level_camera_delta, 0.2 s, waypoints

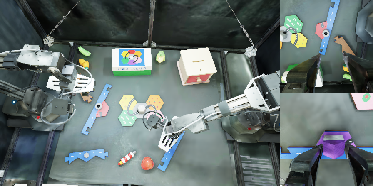R 145 860 158, 0 100 -1, 52 1 85, 38. L -214 640 284, 0 100 0, -100 0 8, 40. Camera 890, 1 91 41, 100 -1 0

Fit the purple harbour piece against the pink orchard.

R502477501500500500462 L500500500500500500501
